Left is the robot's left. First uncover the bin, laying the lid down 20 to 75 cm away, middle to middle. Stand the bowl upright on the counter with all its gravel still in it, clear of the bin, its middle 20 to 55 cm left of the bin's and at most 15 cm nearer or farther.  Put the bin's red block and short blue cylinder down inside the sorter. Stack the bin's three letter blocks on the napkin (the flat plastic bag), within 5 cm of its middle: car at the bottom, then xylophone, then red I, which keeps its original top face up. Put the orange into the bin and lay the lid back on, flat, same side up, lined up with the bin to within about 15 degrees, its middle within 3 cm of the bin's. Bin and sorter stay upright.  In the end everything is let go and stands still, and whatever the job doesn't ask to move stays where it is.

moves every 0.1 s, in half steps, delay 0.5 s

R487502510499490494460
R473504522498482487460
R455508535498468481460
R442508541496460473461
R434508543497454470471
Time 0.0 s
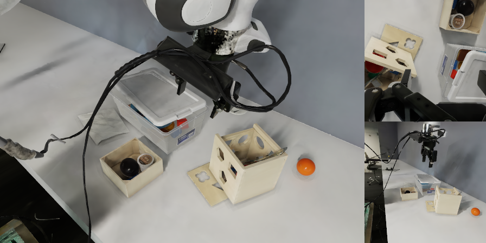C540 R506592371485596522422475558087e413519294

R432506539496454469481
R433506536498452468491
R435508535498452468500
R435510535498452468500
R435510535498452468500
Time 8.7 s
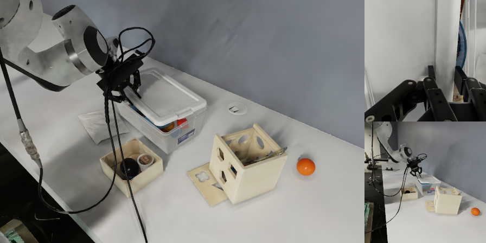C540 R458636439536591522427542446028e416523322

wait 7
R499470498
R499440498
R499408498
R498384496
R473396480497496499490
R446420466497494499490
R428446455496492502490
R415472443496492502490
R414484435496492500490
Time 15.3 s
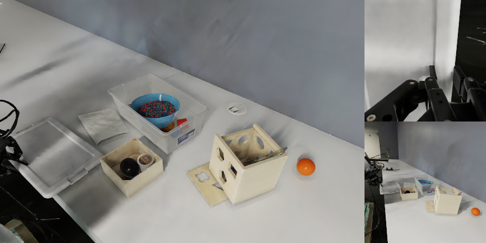C540 R375662387530589535443546432028e388522291

R497500504
hold
hold
hold
hold
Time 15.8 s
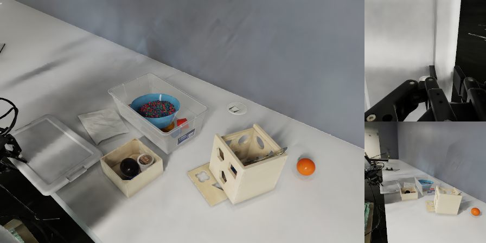C540 R373661390530589536443546432028e387522292

hold
R502500499
R504502498
R504506498499498498490
R504510498
R504512498
R502512499
R498510501
R496508502
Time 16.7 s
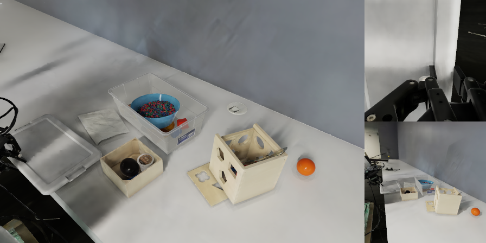C540 R373661390530589536443546432028e387522293

R495506503
R493504503
R493502503
R493502503
R493502503501498502514
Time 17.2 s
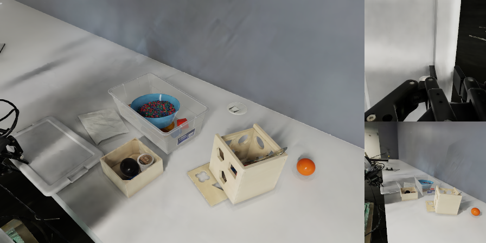C540 R374663389531588535444547432028e387522294

R495502503501498502514
R496500500501500502514
R497500499501500502507
Re507498506
Re507498506
